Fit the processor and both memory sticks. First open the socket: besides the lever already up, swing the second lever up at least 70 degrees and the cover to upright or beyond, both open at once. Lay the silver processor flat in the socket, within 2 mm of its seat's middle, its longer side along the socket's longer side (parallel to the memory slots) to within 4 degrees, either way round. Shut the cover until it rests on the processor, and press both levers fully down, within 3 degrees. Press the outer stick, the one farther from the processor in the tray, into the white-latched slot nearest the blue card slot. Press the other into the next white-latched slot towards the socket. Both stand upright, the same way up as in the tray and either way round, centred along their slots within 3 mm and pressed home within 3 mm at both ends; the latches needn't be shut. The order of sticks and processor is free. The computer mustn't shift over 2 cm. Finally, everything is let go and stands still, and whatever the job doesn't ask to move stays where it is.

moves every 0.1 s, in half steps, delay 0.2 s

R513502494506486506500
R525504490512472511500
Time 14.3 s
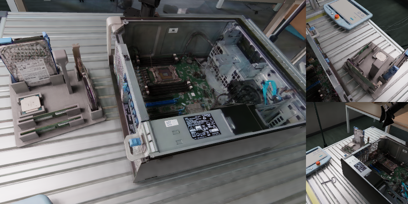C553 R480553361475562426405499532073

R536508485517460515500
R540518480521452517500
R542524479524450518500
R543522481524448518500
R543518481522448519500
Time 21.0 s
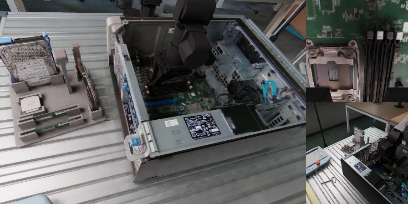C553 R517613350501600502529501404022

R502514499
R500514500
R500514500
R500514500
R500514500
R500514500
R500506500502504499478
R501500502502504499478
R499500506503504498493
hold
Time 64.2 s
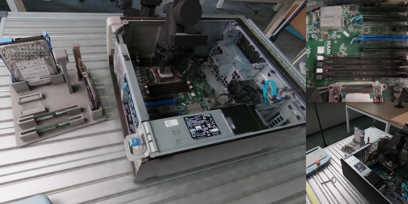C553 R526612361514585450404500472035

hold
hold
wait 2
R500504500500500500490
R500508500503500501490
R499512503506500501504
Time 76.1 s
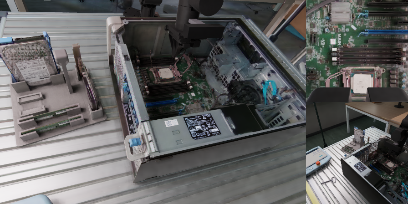C553 R528597365509595469404500472000

R501494502
R500494500
R500494500
R500494500
R500494500
R500496500
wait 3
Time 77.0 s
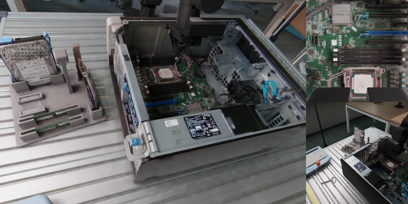C553 R529596364510594468404500472000

hold
R493516490489500498525
R486532478475500495525
R481552489482500498535
R475566510501500502514
R478562514508500502507
R483558511512500504504
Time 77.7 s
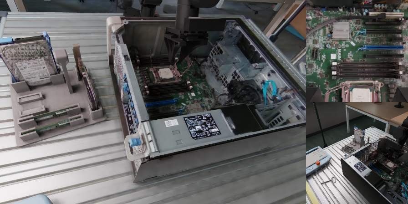C553 R529598359513588455404500472038

R487560516517500503506
R488564515519500504500
R488562515519500504500
R488554515517500503500
R489548512514500503500
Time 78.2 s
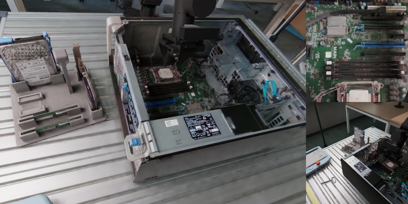C553 R528603359512589456404499472046

R489548512514500503500
R491552511515500504500
R491548511514500503500
R489540509511500502500
R491534508510500501500
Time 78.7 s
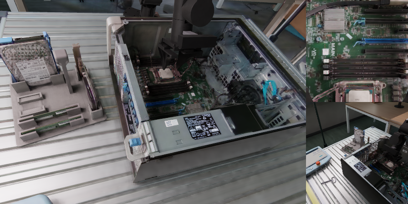C553 R528607360511591460404499472046

R491532508508500502500
R491532508508500502500
R491532508508500502500
R491530511510500501500
R493522512508498502500
R497512509
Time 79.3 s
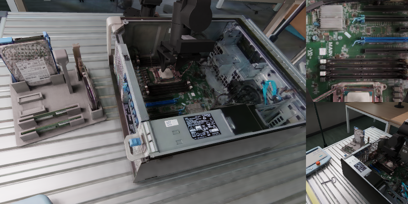C553 R527609360510592462404499473046

R502506506
R501502504
R501502504
R502502503
hold
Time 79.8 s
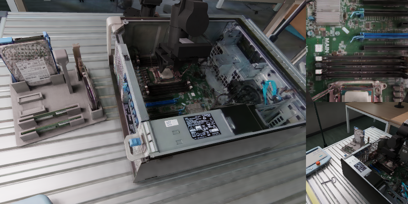C553 R526611361510593464404499472046

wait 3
R498504501
R498508501503500501500
R498512501
R497514499504500502500
R498508497
R498504497
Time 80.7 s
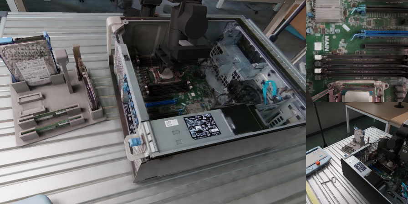C553 R526613361510594466404500472046

R498498494
R498498494
R498500494
R498498494
R498498494
R498498494
R498498494
R498498494
R499498496
R499498496
R499498496
R498498497
R496496498
R497496499
R497496499
R500496500
R500496500
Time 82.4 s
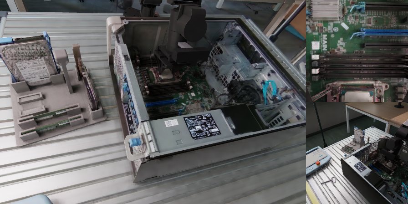C553 R526613361509594467404500471046

R500496500
R500496500
R500496500
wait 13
R501484497494500499500
R502470492489500498500
R501456490488500496500
R500450493491500497500
R496448498499500498485
R498444497504500499485
R515436504503500501464
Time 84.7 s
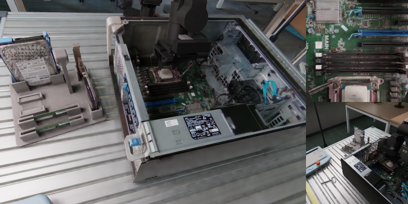C553 R525608362510593466404500472041

R535432513500500500474
R532450508496500498483
R527470497493500497500
R514486493494502499500
R509494496
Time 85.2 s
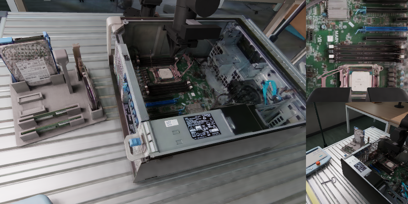C553 R527598365509595470404500472000

R508494494
R508494494
R508494494
R507496496
R503496498
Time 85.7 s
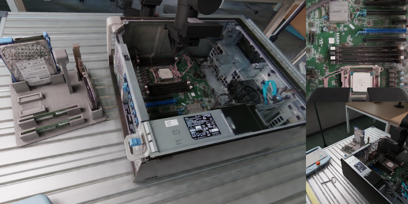C553 R528597365509595469404500472000

hold
hold
hold
R525484505494500499500
R552470513491500497500
R572458517488500496500
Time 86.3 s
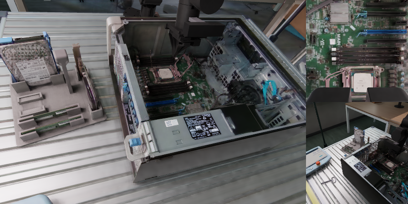C553 R528596365509595469404500473000

R549466513492502496500
R543498514496506498500
R548528521501506502500
R549538523504506502500
R524568522507504503500
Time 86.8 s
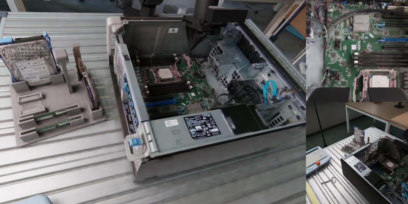C553 R541590367512592462405500470000

R493598514511506505500
R477594520516506509500
R477572523518504509500
R460538512513504508500
R441518501511504505500
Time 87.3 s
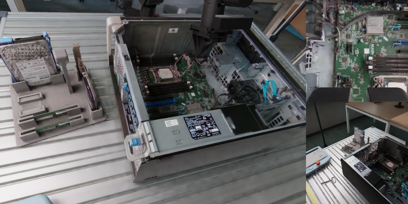C553 R548597368514590459405501470000

R423512496511502505500
R420506496509498503500
R426506494507494503500
R430508492506492501500
R435520493517492503500
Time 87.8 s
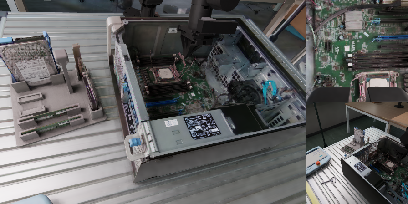C553 R536597365509592461403499476000

R440530492531492506500
R452544486541490507500
R460560483546492508500
R470564491543492507500
R479564497541494507500
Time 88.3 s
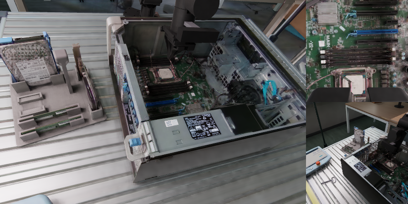C553 R523599362504597474403498475000

R487546502528494503500
R487542502523496502500
R486540504520498501500
R486544504520498501500
R487540509517500500500
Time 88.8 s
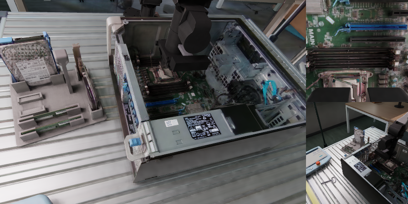C553 R521605360500600492404498472000

R489536509514500500500
R488536508512500499500
R488540508512500499500
R488544508512500499500
R488542508509500499500
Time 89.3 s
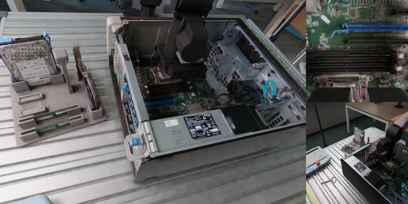C553 R520608360499600496404498472000

R491538511511498498500
R490534517512498499500
R489534519514500500500
R489534519514500500500
R489534519514500500500
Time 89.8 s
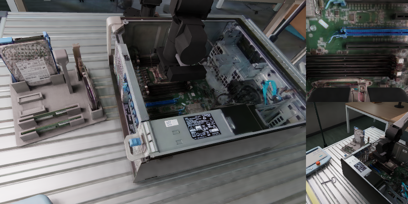C553 R520609359500600495404498472000

R491528518512500499500
R496518515509500499500
R499510510
R502504506
R502504506
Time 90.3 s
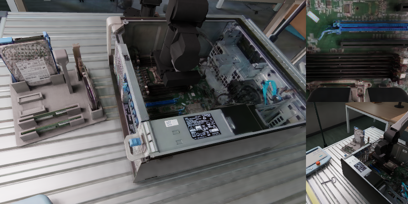C553 R519613360499600500404499472000

R502504506
R501504504
R501504504
R501504504
R501504504
R501504504
R511460505488500496500
R518416505474500493500
R546386508473500492500
R572362493471500493500
R592376486475500495500
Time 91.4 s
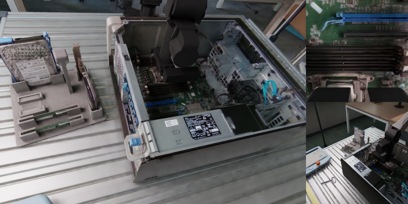C553 R519610363501600499404501472000

R596396474475502495500
R586410478478506496500
R585434476481508496500
R590456473482508498500
R585474476484508498500
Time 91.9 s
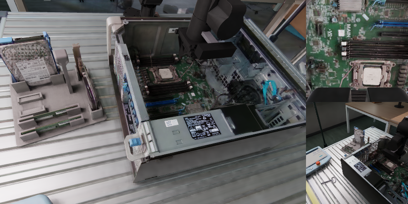C553 R535595365503600494405501469000

R565504468488506496500
R544522454486506493500
R526512453483506492500
R514494471488506496500
R484474480489504498500
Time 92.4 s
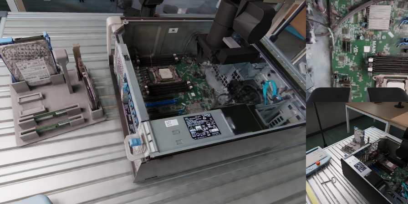C553 R548598361506599490405502470000

R461462474486504497500
R438460469486504500500
R429456466484500501500
R427462467485498503500
R427470470486496504500
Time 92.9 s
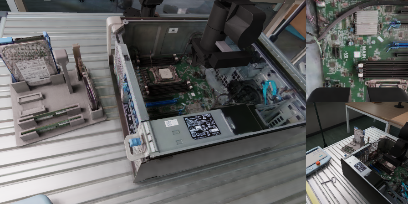C553 R543598358506599489404503474000

R429480470489496505500
R434490470492494506500
R440502468497494507500
R446516469500494507500
R457524471502496506500
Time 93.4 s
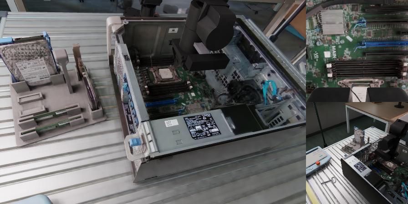C553 R529599355504599490403501474000

R466518470499496506500
R473512467498496504500
R478512467498496504500
R484500465493496504500
R489496466492498503500
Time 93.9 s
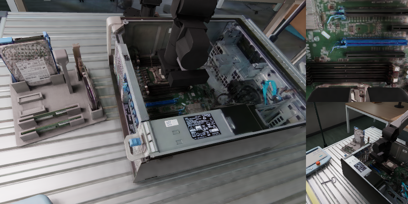C553 R521608354502600499404502473000

R490494463491498504500
R490498463492498503500
R491494465491500504500
R494490466489500502500
R495488465489500502500
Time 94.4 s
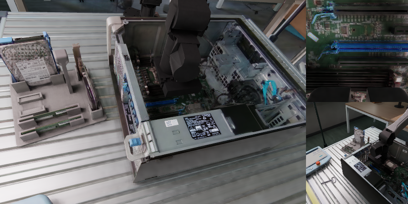C553 R519613354501600504404502472000

R495492465489500502500
R494496466491500504500
R495498467492500503500
R495498467492500503500
R495498467491498504500
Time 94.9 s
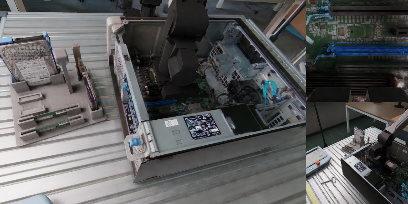C553 R519615354501600506404503473000

R495498467489498502500
R495498467489500502500
R495498467489500502500
R495498467489498502500
R495498467489498502500
R495498467489500502500
R490458471477500508500
R485420474463500517500
R460392491467500527500
R437368506476500536500
R434394523485500534500
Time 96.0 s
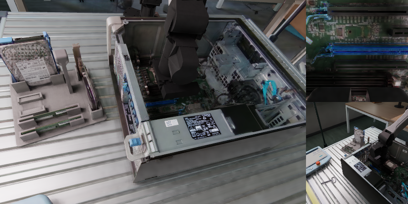C553 R518613354499600503404499472000

R435430529488498529500
R445470540493498522500
R453492548496498515500
R470488523489498509500
R482474502487498506500
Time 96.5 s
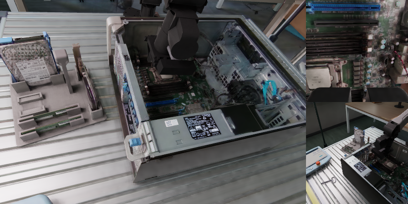C553 R508604364484599504405486471000

R511466509492500498500
R534464515492500491500
R556468523494500480500
R571474527499502469500
R575486529505502475500
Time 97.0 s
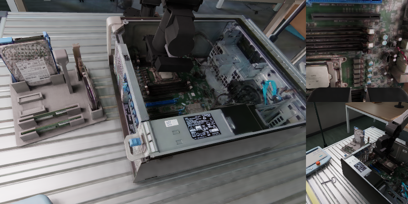C553 R509605365486599500405487471000

R574496527508504483500
R558494511501502490500
R547502502499504496500
R537512502503504501500
R528510498
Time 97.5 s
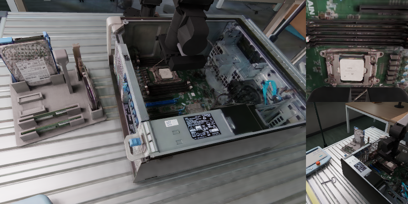C553 R521606371498600507404501471000

R525512495502502503500
R522510493501502504500
R520512491501502504500
R517502486
R515498483494500502500
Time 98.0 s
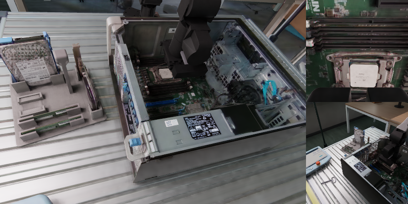C553 R525611374497599514404501472000

R514498481494500502500
R515502480497500502500
R515504480
R517502474494500502500
R515494473491500501500
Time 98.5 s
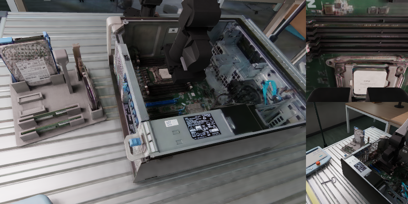C553 R526614375496598519404501472000

R515494473491500501500
R515494473490500499500
R515494473490500499500
R515494473490500499500
R515494473488500501500
R515494473488500501500
R515494473490500499500
R515494473490500499500
R515494473490500499500
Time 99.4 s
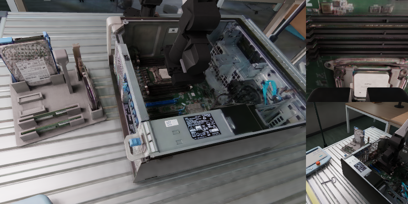C553 R526615375495598521404501472000

R515494473490500499500
R515494473490500499500
R515494473489500498500
R515494473489500498500
R515494473489500498500
